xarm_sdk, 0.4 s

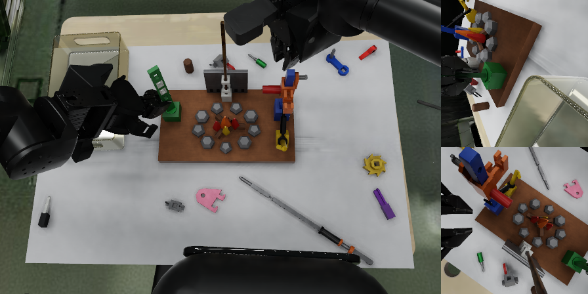R 514 -71 152, -18 4 -98, 82 56 -13, 19. L 449 174 95, 39 -60 -70, 83 55 -1, 8. Camera 137 8 821, 29 6 -96, 1 -100 -6
right.set_servo_cartesian([513.8, -71.4, 151.5, -172.7, -7.6, 123.5])
right.set_gripper_position(157)
left.set_servo_cartesian([449.0, 173.8, 94.8, -179.5, 45.3, 123.9])
left.set_gripper_position(64)

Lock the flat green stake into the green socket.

right.set_gripper_position(163)
left.set_servo_cartesian([454.6, 175.6, 94.8, -179.6, 45.4, 95.9])
left.set_gripper_position(0)
